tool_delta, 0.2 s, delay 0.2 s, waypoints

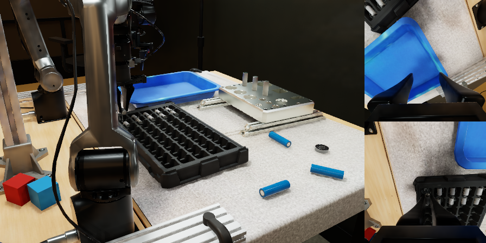R -165 317 827, 1 100 2, 87 -1 48, 11. L -170 262 1065, -2 100 -1, -100 -2 8, 60. Camera 375, 0 40 92, 100 0 0

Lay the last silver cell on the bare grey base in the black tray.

R502498499500500499493 L497500497500499498501
